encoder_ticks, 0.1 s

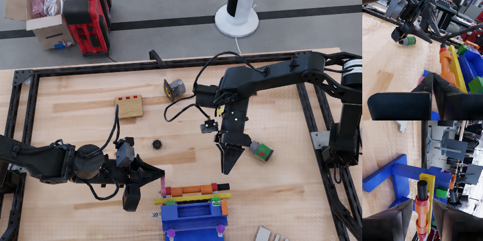R joints -22 109 66 -63 -68 -22, -42 -132 137, -89 25 -37, -38 0 92, 26. L joints -9 89 35 33 -8 -24, -44 32 150, 0 -93 -35, -93 -12 34, 0. Camera -271 -10 904, 44 -3 -90, -8 -100 -1
1801,3284,2802,1337,1279,1796,26,1943,3063,2441,2428,1955,1770,0

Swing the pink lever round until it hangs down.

1801,3284,2802,1337,1279,1796,27,1961,3098,2418,2490,1973,1781,0
